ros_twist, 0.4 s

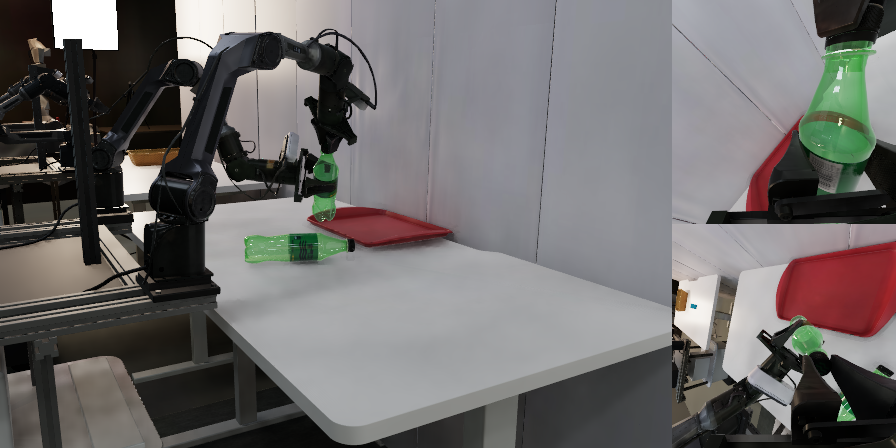R 437 -12 248, 25 56 -79, 24 -82 -51, 27. L 469 41 160, 86 -51 -9, -46 -65 -61, 58. Camera -284 -1280 379, 49 84 -22, 86 -50 0

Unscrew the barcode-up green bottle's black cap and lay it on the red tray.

right_twist: {linear: {x: -0.003, y: -0.003, z: 0.007}, angular: {x: -0.60, y: -1.20, z: 1.76}}
right_gripper: {position: 0.000}
left_twist: {linear: {x: 0.004, y: 0.003, z: 0.002}, angular: {x: -0.02, y: 0.01, z: 0.00}}
left_gripper: {position: 0.018}
